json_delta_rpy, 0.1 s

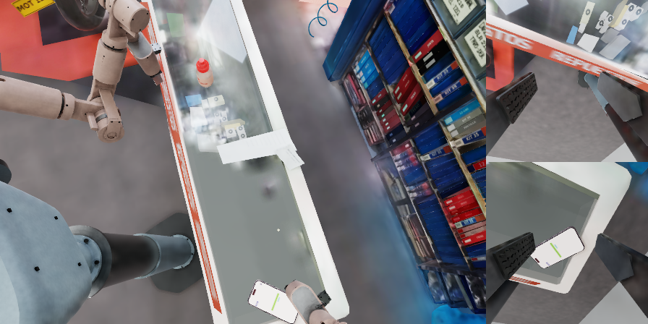R 420 -409 99, 0 0 -100, 3 -100 0, 82. L 427 428 93, 1 3 -100, 3 -100 -3, 82. Camera 373 -194 993, 14 21 -97, 83 -55 0

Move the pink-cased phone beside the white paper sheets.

{"right": {"position": {"x": -5.0, "y": 0.8, "z": -10.6}, "rotation": {"roll": 0.0, "pitch": -0.1, "yaw": -5.8}}}
